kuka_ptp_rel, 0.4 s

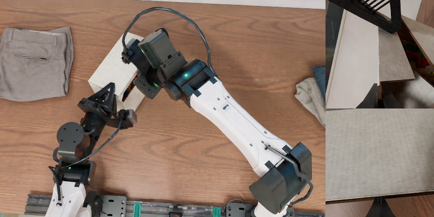R joints 44 111 103 -45 -9 -10, 353 118 230, 34 51 -79, 83 -55 0, 0. L joints -3 47 13 30 15 73, 309 193 234, 95 -30 -8, -16 -26 -95, 3. Camera 48 39 921, 29 2 -96, 6 -100 0

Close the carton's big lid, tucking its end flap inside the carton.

R: PTP_REL {A1 0.15, A2 -0.04, A3 -0.10, A4 0.23, A5 0.30, A6 -0.08}
L: PTP_REL {A1 -0.31, A2 -0.15, A3 0.00, A4 -0.14, A5 -0.29, A6 -0.02}
L: GRIP(0.0)
